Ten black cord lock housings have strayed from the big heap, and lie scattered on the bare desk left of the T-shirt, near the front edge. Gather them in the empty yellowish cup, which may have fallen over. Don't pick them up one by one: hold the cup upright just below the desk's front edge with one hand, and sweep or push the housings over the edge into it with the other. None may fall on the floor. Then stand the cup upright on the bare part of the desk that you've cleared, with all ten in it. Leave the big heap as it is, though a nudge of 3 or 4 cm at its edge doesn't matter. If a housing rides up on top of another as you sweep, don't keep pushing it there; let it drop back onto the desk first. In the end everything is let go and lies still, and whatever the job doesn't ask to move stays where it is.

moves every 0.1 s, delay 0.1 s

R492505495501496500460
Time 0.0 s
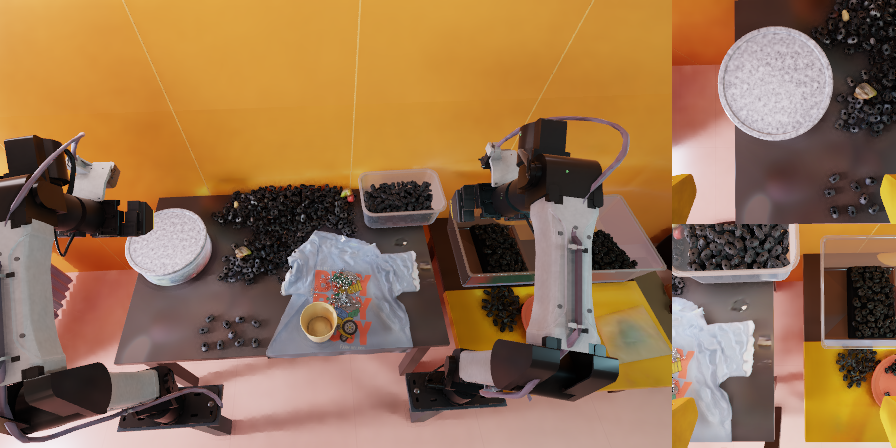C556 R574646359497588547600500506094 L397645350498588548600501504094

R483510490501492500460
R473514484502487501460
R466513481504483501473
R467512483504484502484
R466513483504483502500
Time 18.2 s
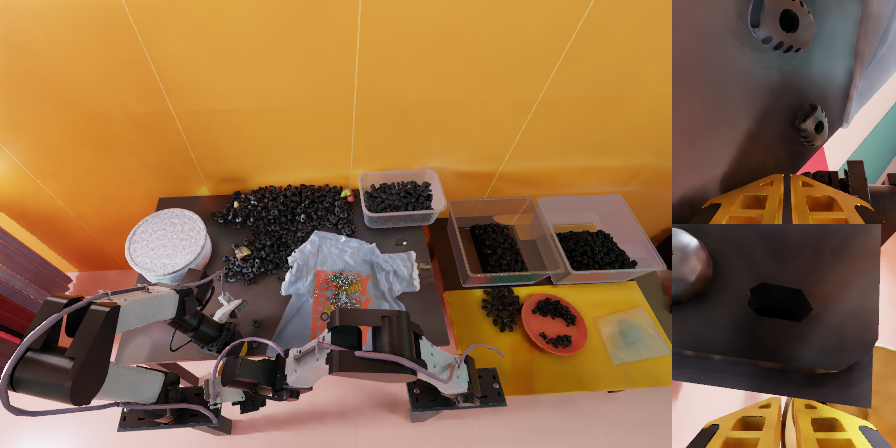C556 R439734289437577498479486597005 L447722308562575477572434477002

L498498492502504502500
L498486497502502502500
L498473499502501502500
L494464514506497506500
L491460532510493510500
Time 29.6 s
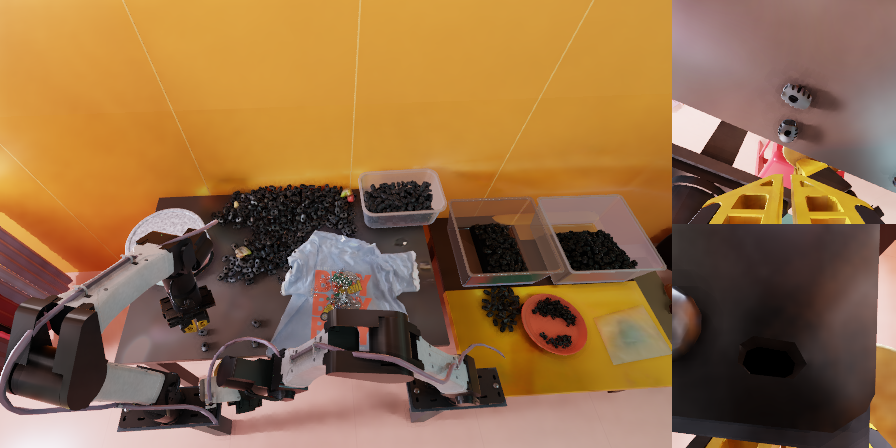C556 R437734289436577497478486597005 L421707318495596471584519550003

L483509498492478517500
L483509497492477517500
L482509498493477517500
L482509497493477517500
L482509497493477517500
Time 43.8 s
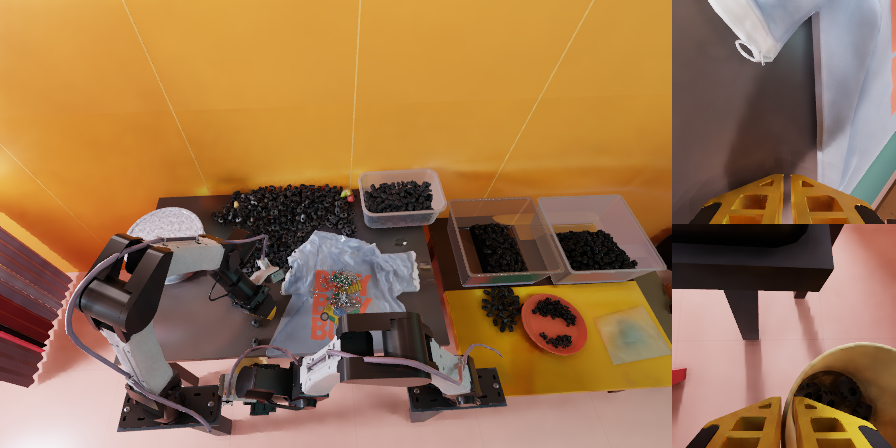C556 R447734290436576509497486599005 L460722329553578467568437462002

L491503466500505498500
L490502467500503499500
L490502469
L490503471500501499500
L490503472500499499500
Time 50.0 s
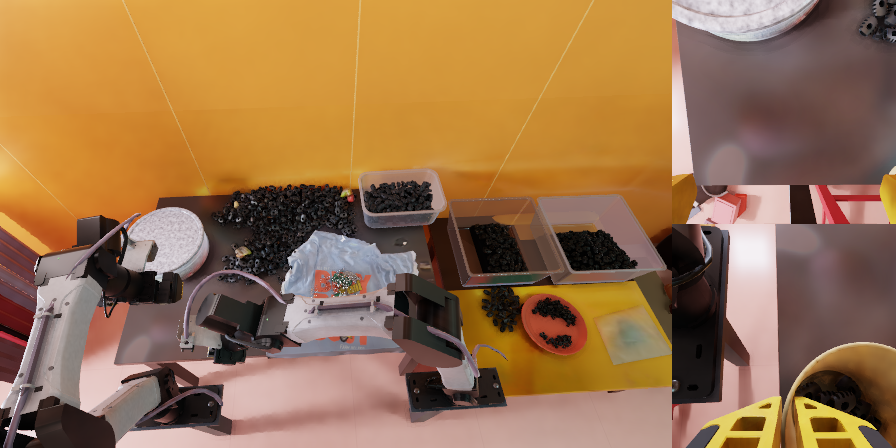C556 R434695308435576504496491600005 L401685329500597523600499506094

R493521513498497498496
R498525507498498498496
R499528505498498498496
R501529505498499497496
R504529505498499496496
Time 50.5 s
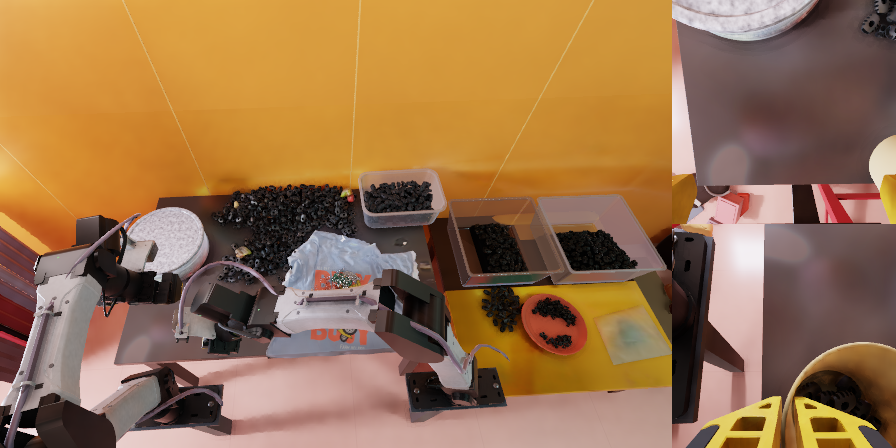C556 R430697311433574503495491599005 L401685329500597523600499505094

R506530505498500495496
R507531505498500495496
R508532505498500495496
R509533504498500495496
R510534504498500494496
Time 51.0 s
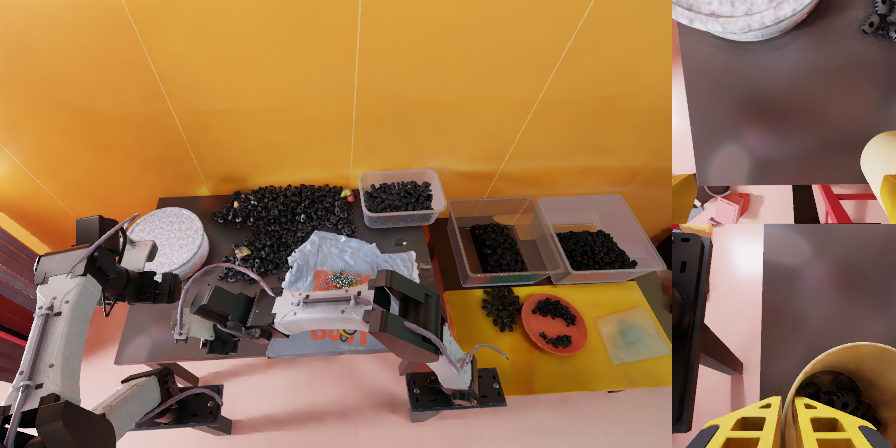C556 R429698311432574503494491599005 L401685330500597523600499505094

R511533504498500494496
R511531504498500494496
R511529504498500494496
R510528504498500494496
R510528504498500494496
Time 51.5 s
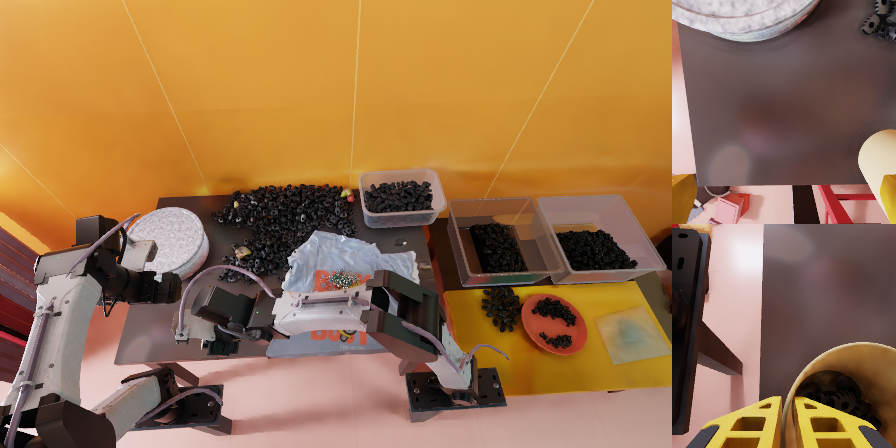C556 R429700311433574503494491599005 L401685330500597523600499505094

R510528504498500494496
R509524503498500495496
R506514501
R501504500
hold
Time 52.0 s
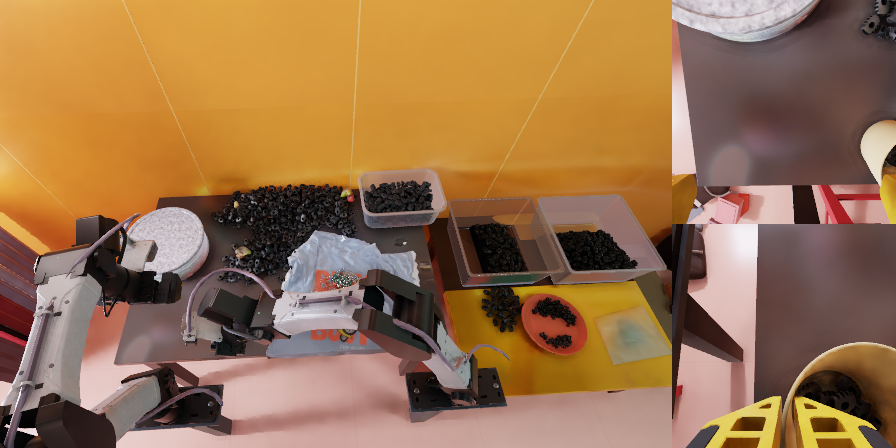C556 R432707312437578502494493600005 L401685330500597523600499505094

hold
R500498500500500501524
R500497501500500501524
R501497500500500500516
R501498500
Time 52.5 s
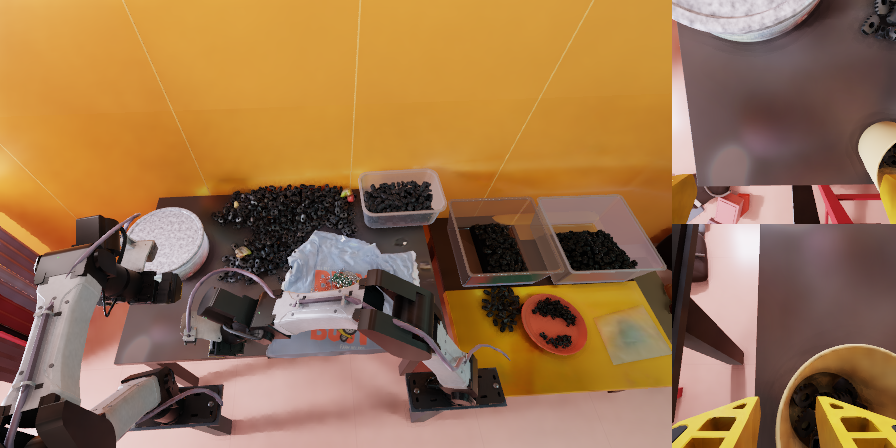C556 R431707312436577501494493600027 L401685330500597523600499505094

R501495500
R501492500
R501487500
R500480500
R497470501
R494459502501500504500
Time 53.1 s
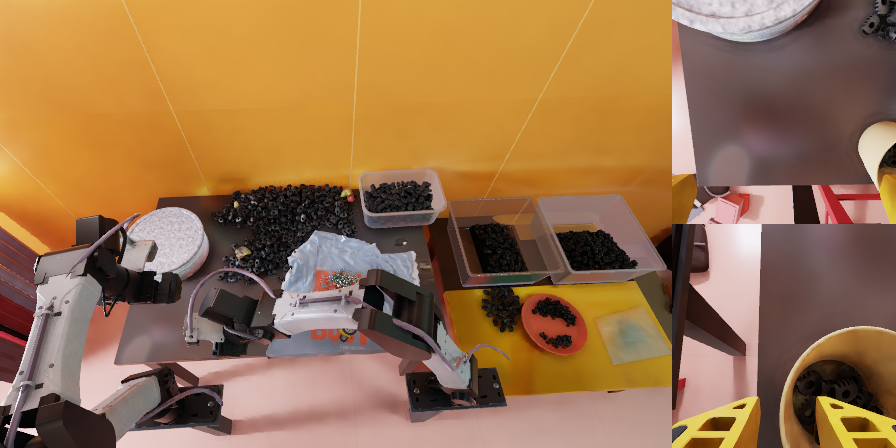C556 R434708311441580500493494600027 L401685330500597523600499505094

R497450502501500506540
R504446502502500507540
R514437502502501507540
R522432501502500507527
R524440501501500506516
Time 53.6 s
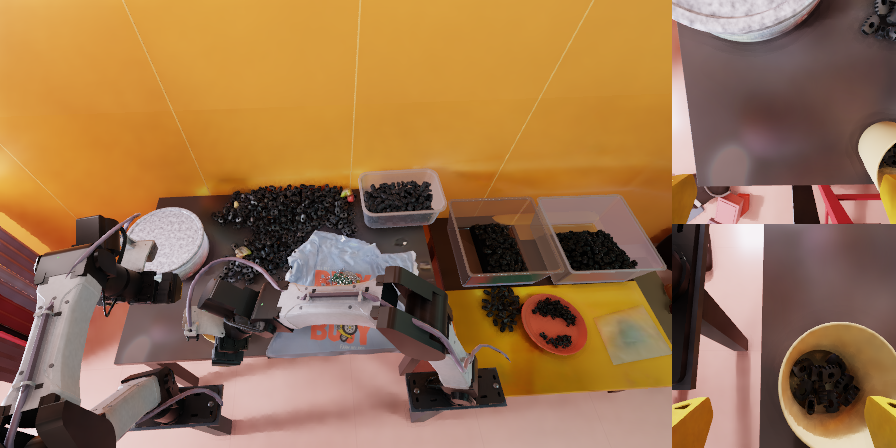C556 R438694312439579501494494600090 L401685330500597523600499505094

R524453500501500504500
R517473499
R510486498
R506492498
R506492498
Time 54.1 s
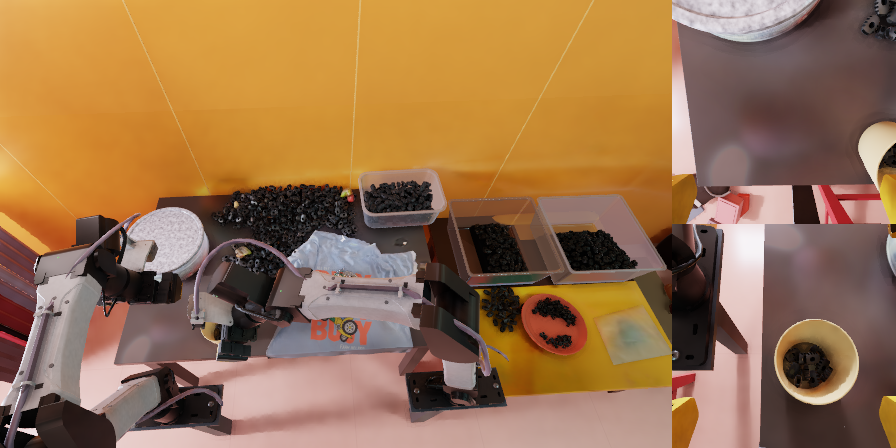C556 R442685312437577502494493600093 L401685330500597523600499505094

R506492498
R506492498
R504491499
R502491499
R501495499
hold
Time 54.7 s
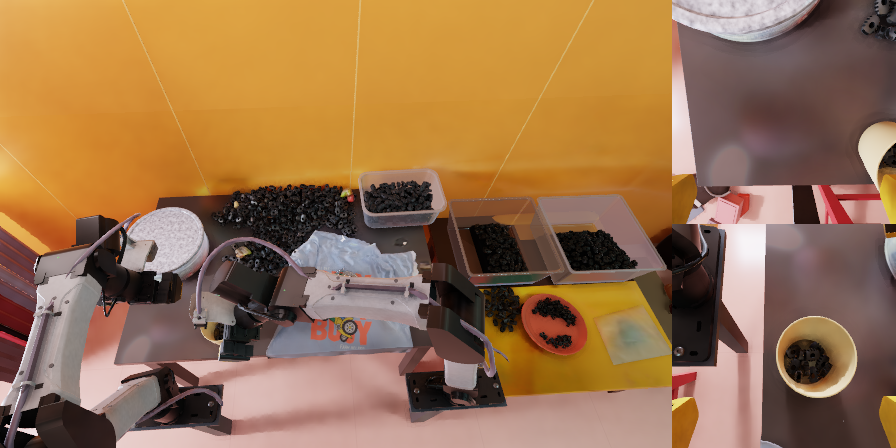C556 R444682312436577502494493600093 L401685330500597523600499505094

hold
hold
hold
hold
hold
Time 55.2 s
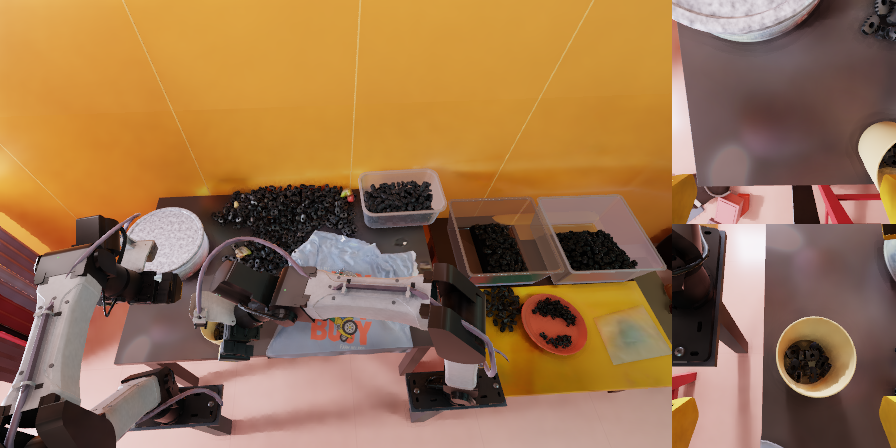C556 R444682312436577502494493600093 L401685330500597523600499505094

hold
hold
hold
hold
hold
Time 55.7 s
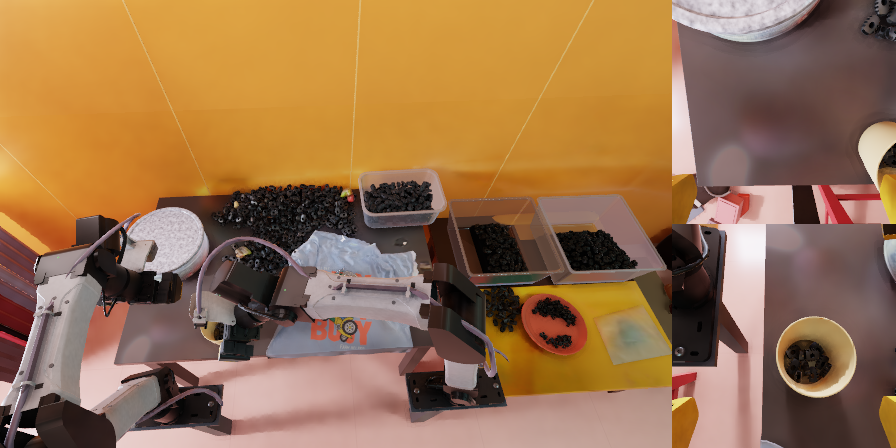C556 R444682312436577502494493600093 L401685330500597523600499505094

hold
hold
hold
hold
hold
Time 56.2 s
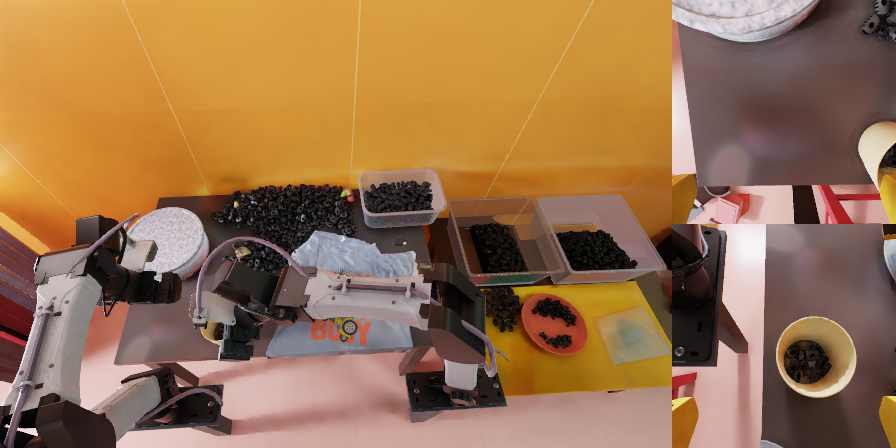C556 R444682312436577502494493600093 L401685330500597523600499505094

done
